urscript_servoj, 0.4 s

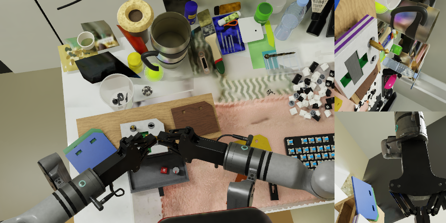R joints 13 79 -146 -118 -47 0 21, 278 21 233, 42 86 -27, 50 3 87, 12. L joints 162 62 -15 118 110 -29 -271, 279 51 231, 51 -82 -26, 50 4 87, 5. Camera 126 36 989, 27 -4 -96, -14 -99 0
servoj([0.2332, 1.3753, -2.5435, -2.0574, -0.8279, 0.0031, 0.3685]) # right
rq_move(209) # right
servoj([2.8314, 1.0753, -0.2593, 2.0526, 1.9211, -0.4974, -4.7285]) # left
rq_move(236) # left

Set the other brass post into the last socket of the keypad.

servoj([0.2722, 1.3988, -2.5668, -2.0383, -0.8255, 0.0354, 0.3729]) # right
rq_move(213) # right
rq_move(255) # left
